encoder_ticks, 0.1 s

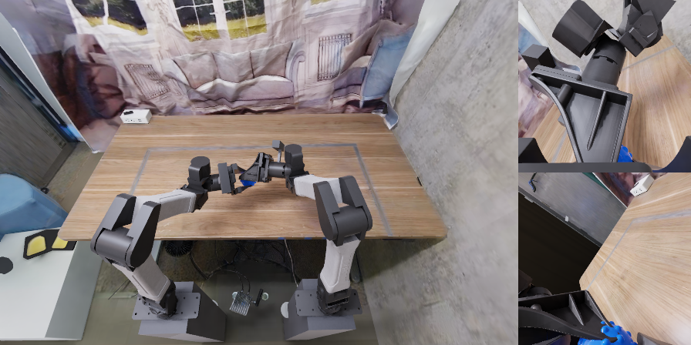R joints 13 109 60 32 -59 38, 386 5 147, 28 95 -15, 55 -28 -79, 74. L joints -18 99 49 34 55 44, 385 -7 145, 27 -95 -16, -84 -15 -52, 45. Camera -113 -40 814, 62 -1 -79, -2 -100 -1
2199,3286,2736,2407,1374,2482,74,1838,3171,2609,2432,2671,2553,45

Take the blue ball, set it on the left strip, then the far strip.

2156,3247,2698,2376,1331,2451,74,1891,3116,2565,2411,2713,2567,0
